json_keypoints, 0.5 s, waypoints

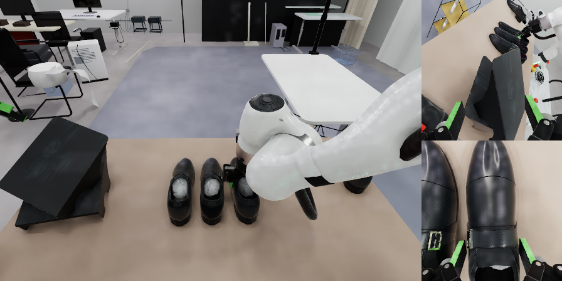R 449 -96 51, 20 0 -98, 0 -100 0, 80. L 580 598 240, -6 -89 -46, -61 -34 72, 88. Camera -5 26 597, 78 -2 -62, -3 -100 1
{"right": {"points": [425.6, -96.5, 168.5, 449.3, -46.0, 51.1, 449.4, -145.8, 50.7]}, "left": {"points": [586.6, 704.5, 295.3, 547.1, 580.1, 278.9, 612.2, 616.3, 201.2]}}

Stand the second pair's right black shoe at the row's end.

{"right": {"points": [410.4, -107.4, 249.0, 435.5, -53.5, 131.7, 433.3, -161.1, 131.2]}, "left": {"points": [586.6, 704.6, 295.1, 547.0, 580.3, 278.6, 612.1, 616.4, 201.0]}}
